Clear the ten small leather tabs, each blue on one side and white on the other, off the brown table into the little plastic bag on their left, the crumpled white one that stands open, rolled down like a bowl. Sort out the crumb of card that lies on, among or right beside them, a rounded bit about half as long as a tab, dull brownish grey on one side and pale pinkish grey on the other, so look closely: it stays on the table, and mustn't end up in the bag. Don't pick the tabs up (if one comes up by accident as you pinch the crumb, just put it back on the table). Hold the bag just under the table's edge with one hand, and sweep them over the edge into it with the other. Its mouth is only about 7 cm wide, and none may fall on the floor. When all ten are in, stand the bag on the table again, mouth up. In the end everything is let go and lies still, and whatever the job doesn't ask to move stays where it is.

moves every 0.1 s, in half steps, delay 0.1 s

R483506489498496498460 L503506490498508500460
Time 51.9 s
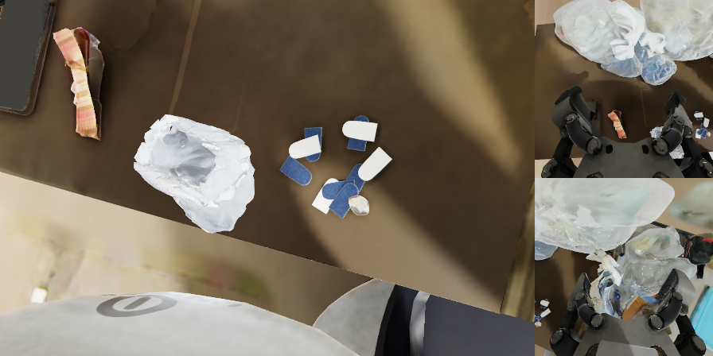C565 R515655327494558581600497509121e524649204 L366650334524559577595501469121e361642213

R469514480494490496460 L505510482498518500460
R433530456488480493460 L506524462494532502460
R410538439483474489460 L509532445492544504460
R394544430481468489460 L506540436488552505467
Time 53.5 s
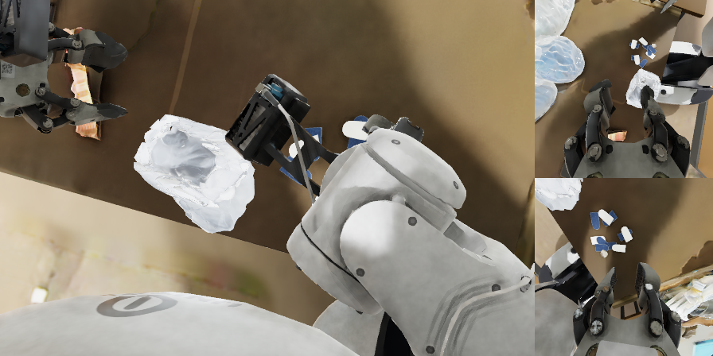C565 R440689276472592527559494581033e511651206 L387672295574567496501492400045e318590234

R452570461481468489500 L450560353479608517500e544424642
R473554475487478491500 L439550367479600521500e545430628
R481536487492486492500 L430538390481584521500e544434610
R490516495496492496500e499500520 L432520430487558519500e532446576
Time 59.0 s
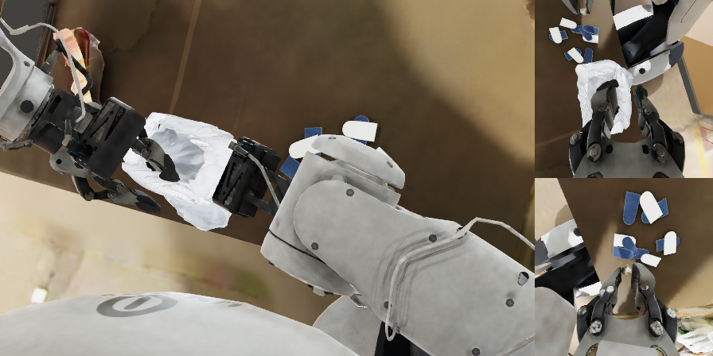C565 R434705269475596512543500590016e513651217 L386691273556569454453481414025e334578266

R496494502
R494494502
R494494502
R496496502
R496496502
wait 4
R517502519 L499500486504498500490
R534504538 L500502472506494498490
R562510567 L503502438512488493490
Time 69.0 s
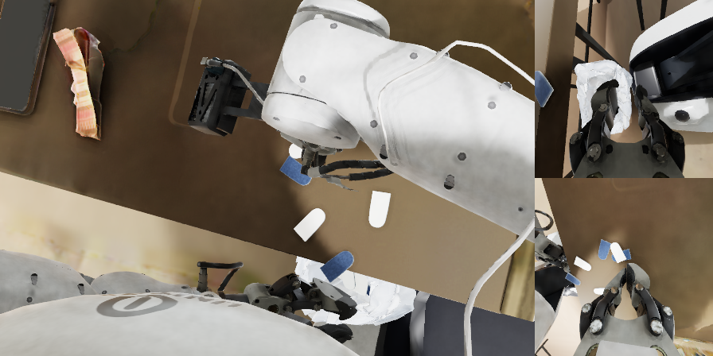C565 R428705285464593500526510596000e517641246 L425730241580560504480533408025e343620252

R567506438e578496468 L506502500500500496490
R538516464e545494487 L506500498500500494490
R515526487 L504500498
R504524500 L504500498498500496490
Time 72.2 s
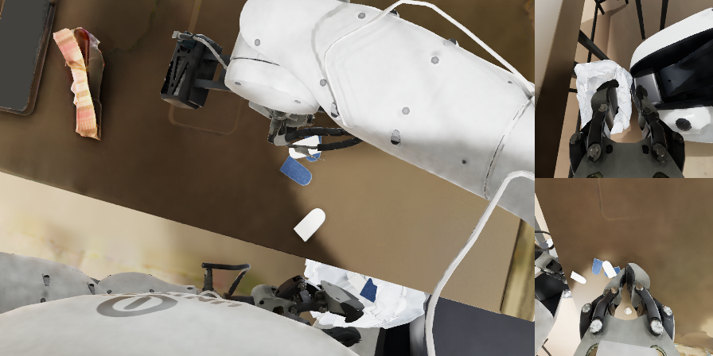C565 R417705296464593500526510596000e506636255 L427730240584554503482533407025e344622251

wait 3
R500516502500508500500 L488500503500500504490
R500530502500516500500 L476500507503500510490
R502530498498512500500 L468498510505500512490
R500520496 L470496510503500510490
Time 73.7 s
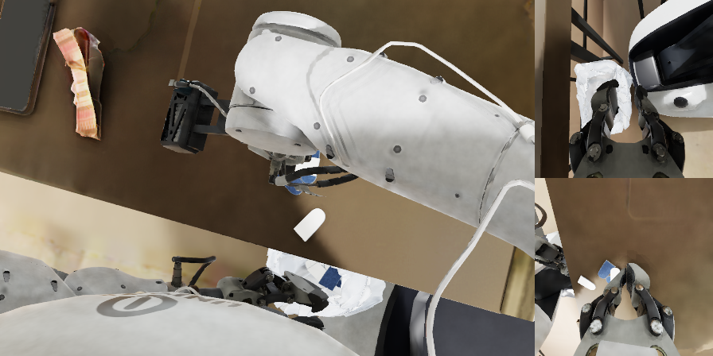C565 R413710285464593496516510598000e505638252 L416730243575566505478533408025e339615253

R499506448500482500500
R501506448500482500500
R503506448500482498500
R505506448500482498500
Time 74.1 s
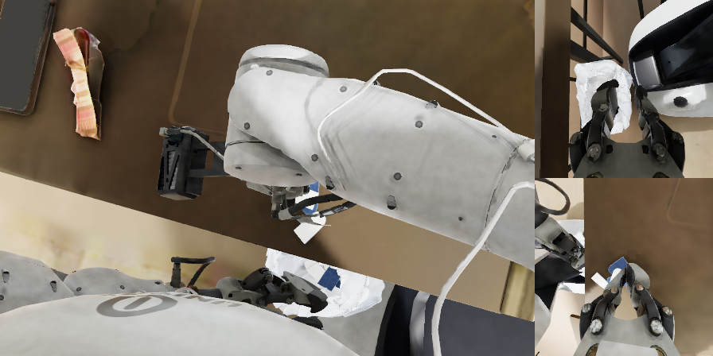C565 R412710275465593492503510599000e506639251 L415730243575566505477533408025e338615253

R507506446500482498500
R507504448500482498500
R509506447498484500500
R509506447498484500500
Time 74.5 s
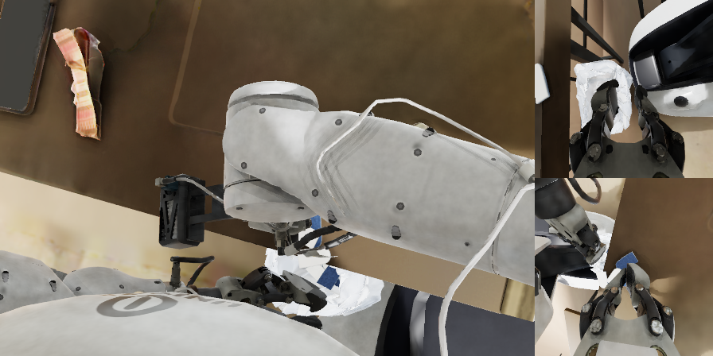C565 R413710265466593487490510599000e508640250 L415730243575566506477533408025e338615253

R511506447500484498500
R513506445500484498500
R512504461500488498500
R511504477500494498500
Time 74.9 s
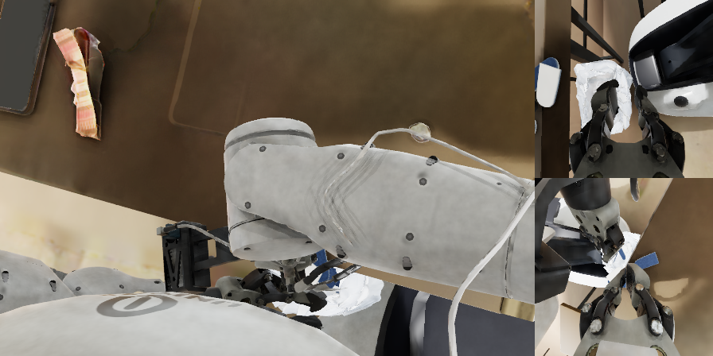C565 R414710257467593484481510598000e510641248 L415730243575566506477533408025e338615253

R507492490
R506480496e509490516
R503470514e509482526
R508470534502502500500
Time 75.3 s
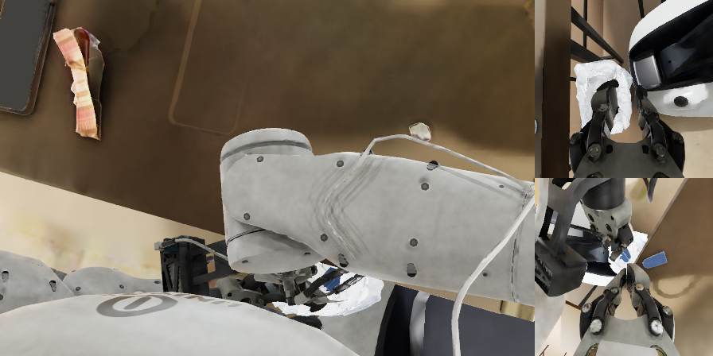C565 R415707255468593483480511597000e511640249 L415730243575566506477533408025e338615253

R509480560502520500500
R510490578500536500500
R515502591500548500500
R515508597500554500500
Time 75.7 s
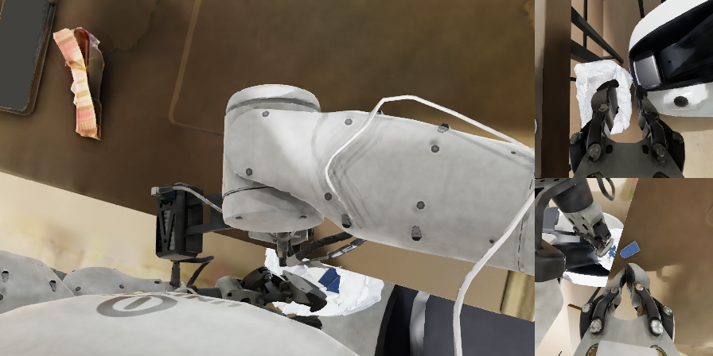C565 R416703267466593489497511599000e512638252 L415730243575566506477533408025e338615253

R514510579500544500500e504496506
R511508559500534500500e502494508
R508504534500518498500
R505502512
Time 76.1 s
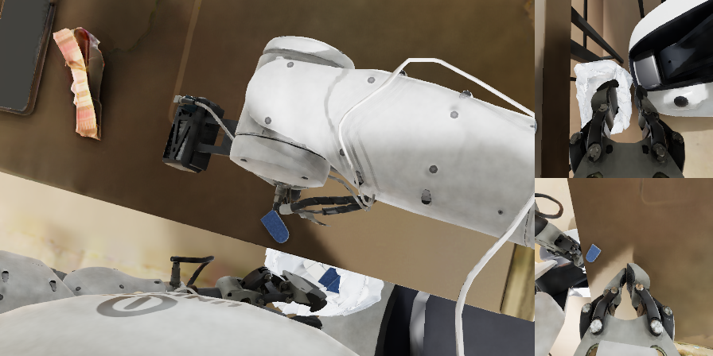C565 R418705282464593499525511596000e513638253 L415730243575566506477533408025e338615253

hold
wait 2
R479502483500496500500 L492500502
R456502468500492500500 L482500505
R443504455500490500500 L476500507
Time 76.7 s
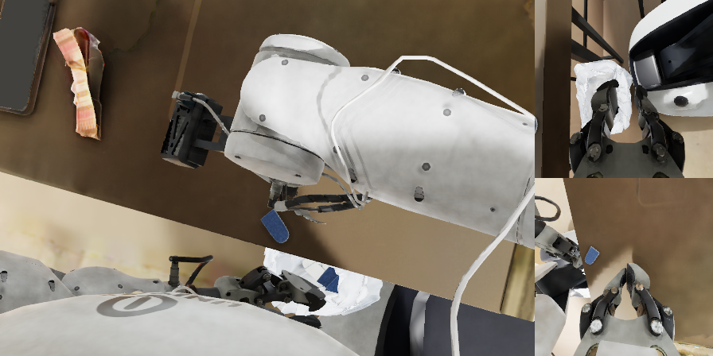C565 R416705281464593499524511596000e510638253 L414730244575566506478533408025e338615253

R441506453500490500500 L474502507
R466516470 L476502507
R487526489 L474502507
R504526500 L474500507
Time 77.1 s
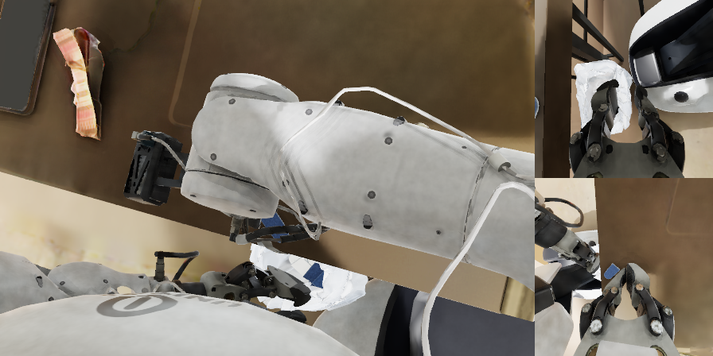C565 R407707274464593497519511598000e503638252 L409730245575566506477534409024e336613252

R502518498 L474502507
R497512490 L484502505
R497512482 L494502502
R494508470
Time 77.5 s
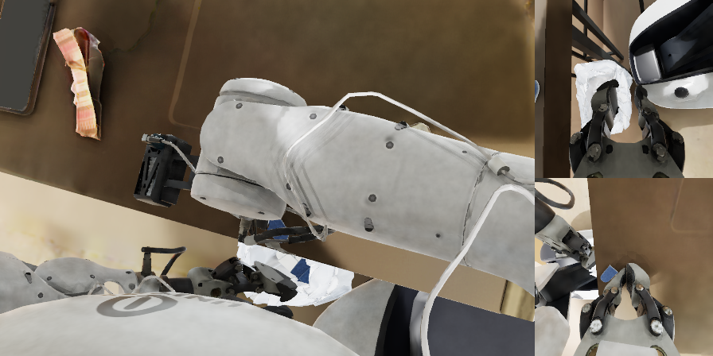C565 R407710273464593497519510598000e503639251 L406730246575566506477534409024e335612252

R494506460
R493506452
R495504454
R495504454
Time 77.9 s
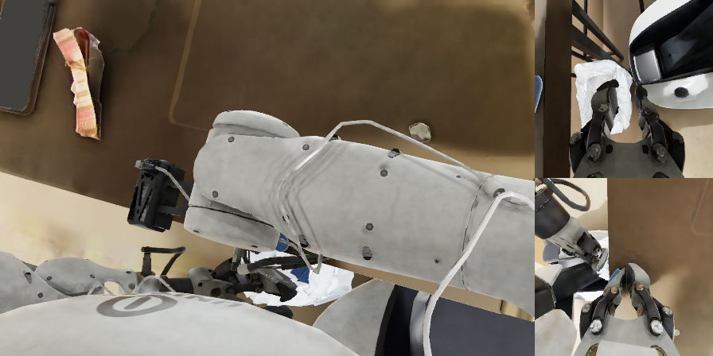C565 R405710267464593497520510598000e502640249 L406730246575566506477533409024e335612252

R495506454
R498506468
R501504478
R503492490
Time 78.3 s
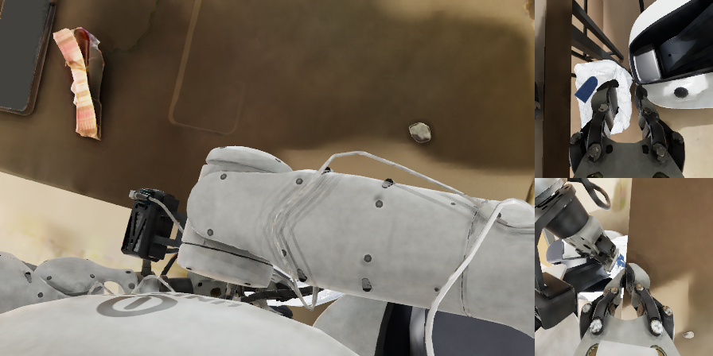C565 R403710260464593497519511598000e503642247 L406730246575566506477533408024e335612252

R504480494
R513470511
R524468529
R552482563502506500500e548482529
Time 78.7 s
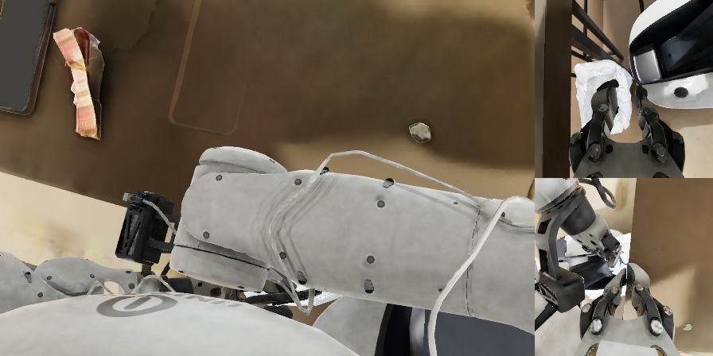C565 R405706260464593496519511598000e504641248 L406730246575566506477533408024e335612252

R573496588502510500500e562478531
R575506590502510498500
R560506571502510500500
R532504536
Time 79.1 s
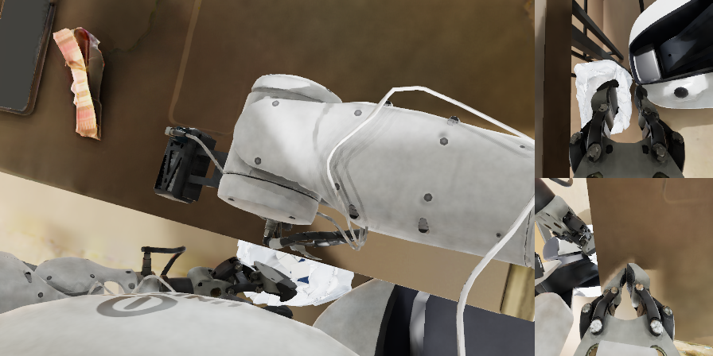C565 R417705275464593499524511596000e513638252 L406730246575566506477533408024e335612252

R513502513
hold
hold
R514492505500498500540 L491500490
R529482508500498500540 L485500481
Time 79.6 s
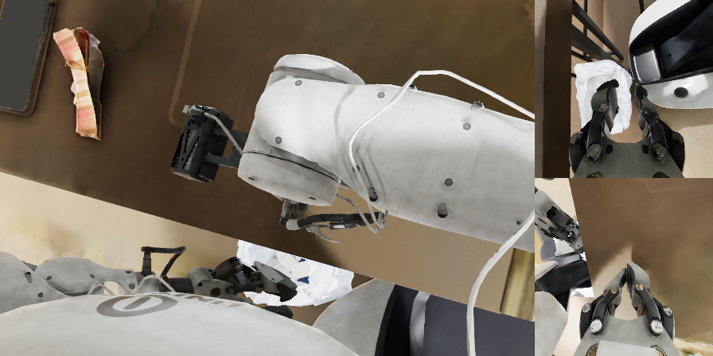C565 R420704278464593499526511596009e518637253 L406730246575566506477533409024e335612251

R561466523500502500530 L466500460
R582454528500502500511 L453498445
R596448537 L443480441
R596444535 L441460449
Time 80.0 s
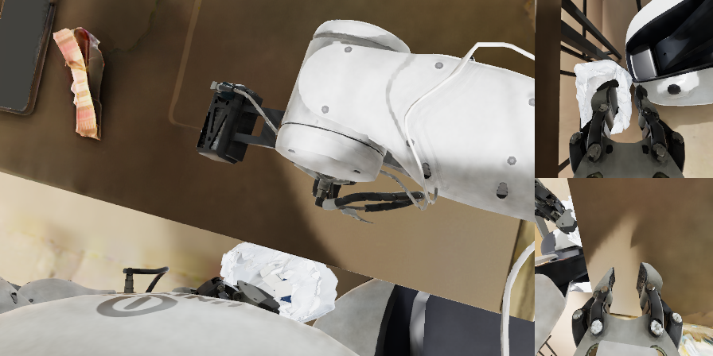C565 R435696282464593499526511596039e529633253 L398728237575566506477534409024e331609248

R596444537e582452505 L450434467494500502490
R592446535e578448504 L461418484490500503490
R572460528 L476402505486498503490
R549474519 L485390515482498505490e444388423
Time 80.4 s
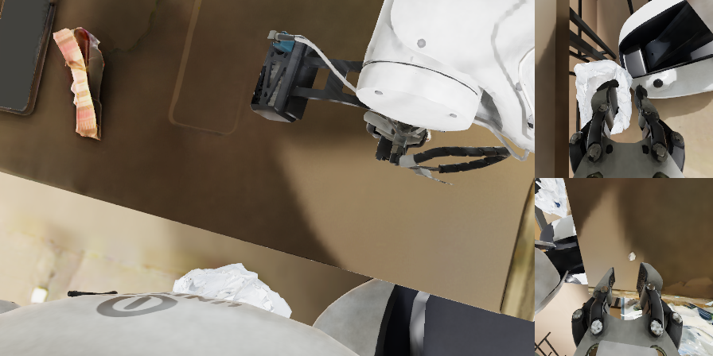C565 R452686289464593500526511596039e542626253 L389713231573568499475525406024e322594240

R525488509 L494392534482500505490e455398406
R510496505e513480511 L497400548482502507490
Re509478514 L504430576484514507490
R504500502 L509456596486524509490
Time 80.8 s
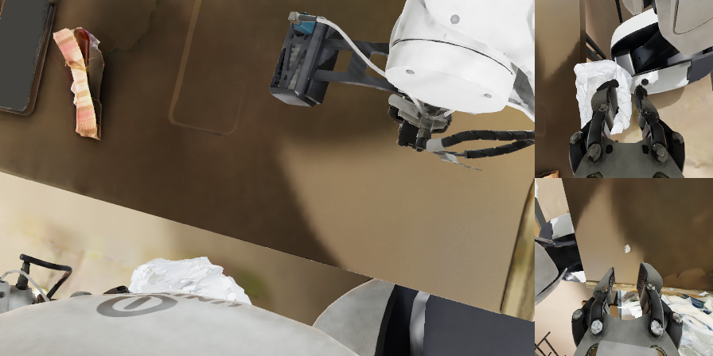C565 R454684289464593499526511596039e546623253 L387697235569571485471509405024e316580230

L510478616487534511490
L511488620485538511490
L511494624487540511490
Re505482512 L511496620485538513490
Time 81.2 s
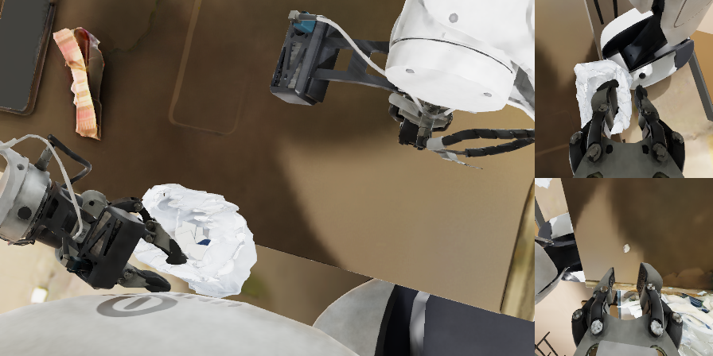C565 R454684290464593500526510596039e546621254 L389692255558571460449493414024e322582247

Re507480514 L508500610487534513490e591520621
L508504604487532511490
L504516568492522508490
L500528540498512506490
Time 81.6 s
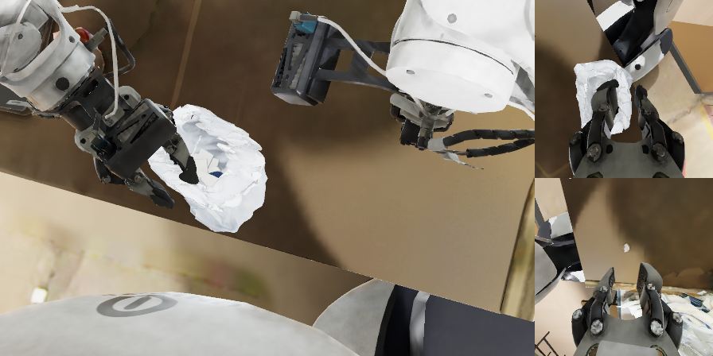C565 R455684290464593500526510596039e547619256 L392691275541569440431480430024e339586270

L495526510
L496522500e527502519
Re503486510 L496512496e517494513
Re502486508 L492506498
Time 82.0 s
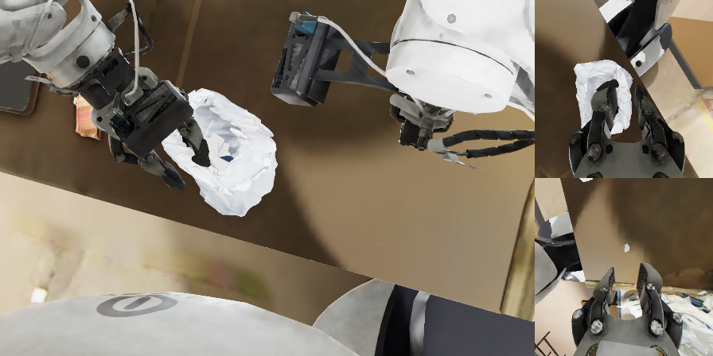C565 R454684289464593500526511596039e547619256 L392695278538569438429479432024e346588275

hold
hold
hold
hold
L500500500500500500521
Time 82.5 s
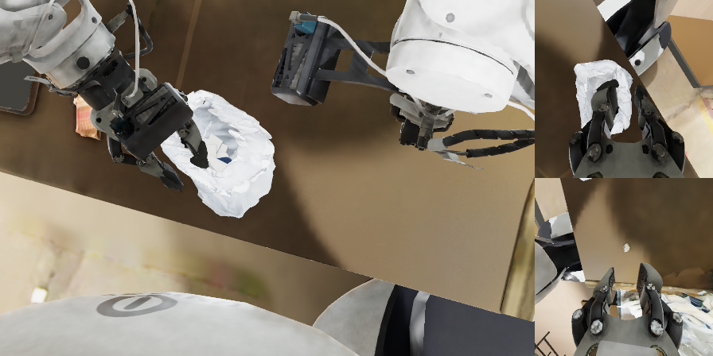C565 R454684290464593500526510596039e547618257 L391696278537569438429478433024e347587276

L500500500500500500521
L500498500500500500517
hold
L500480500e507472510
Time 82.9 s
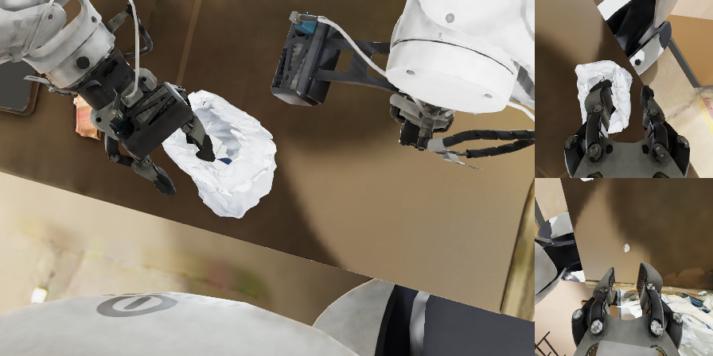C565 R454684290464593500526510596039e548617257 L391696278537569438429478433043e347586276

L500460498e502454508
L483432511
L469412520
L461416528
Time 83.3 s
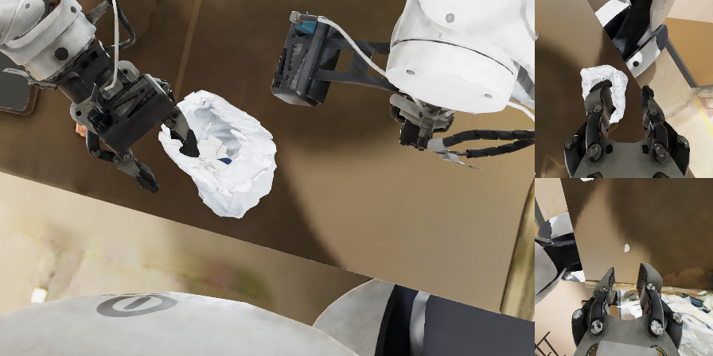C565 R454684290464593500526510596039e548617257 L388684280537569438429478433043e346577276

L463428526
L479460513e502462498
L492486504e508480504
hold
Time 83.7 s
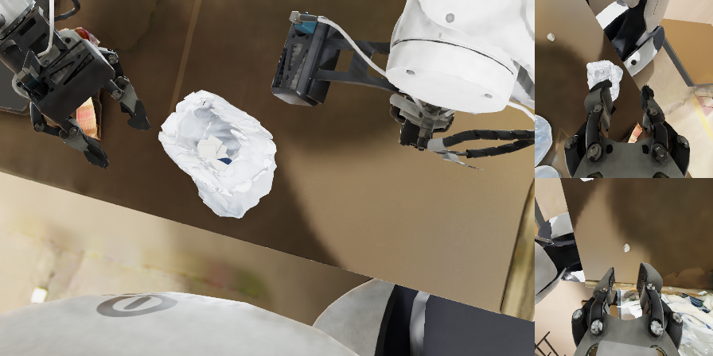C565 R454684290464593500526510596039e548617257 L384675283538569439430479432043e343570274

hold
hold
hold
hold
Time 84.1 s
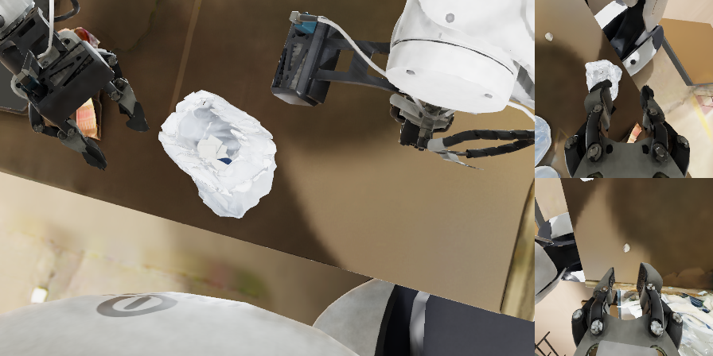C565 R454684290464593500526510596039e548617257 L384675283538569438429478433043e344569275

hold
hold
hold
hold
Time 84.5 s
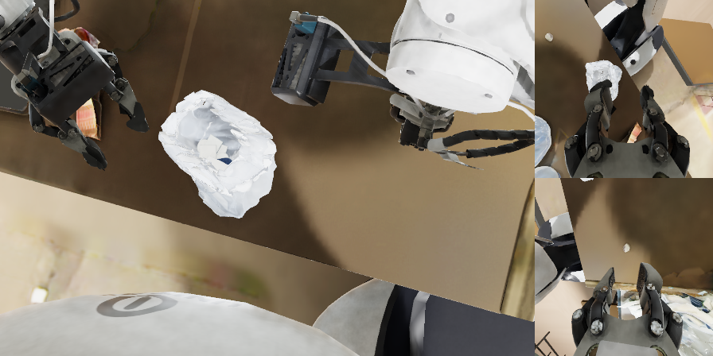C565 R454684290464593500526510596039e548617257 L384675283537569438429478433043e344569275

hold
hold
hold
hold
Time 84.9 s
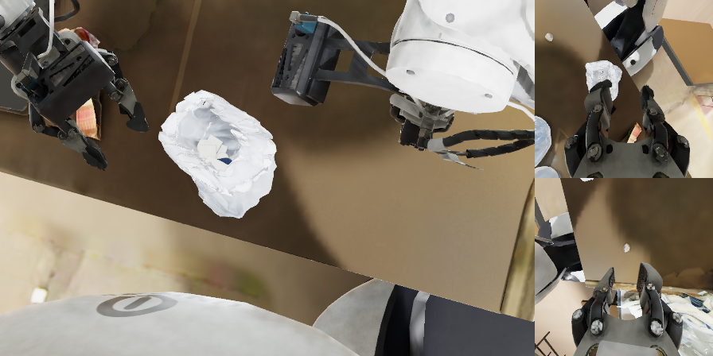C565 R454684290464593500526510596039e548617257 L384675283538569438429478433043e344569275

hold
hold
hold
hold
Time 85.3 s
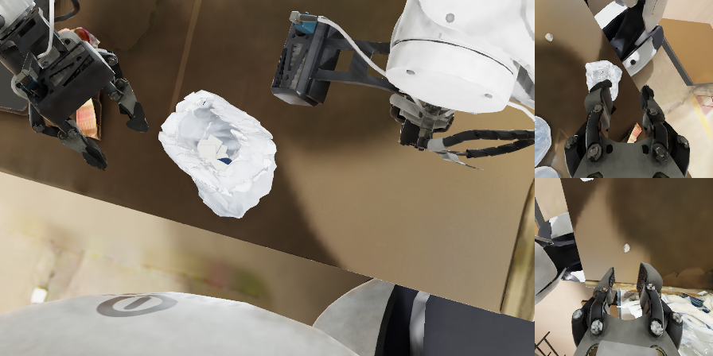C565 R454684290464593500526510596039e548617257 L384675283538569438429478433043e344569275

done
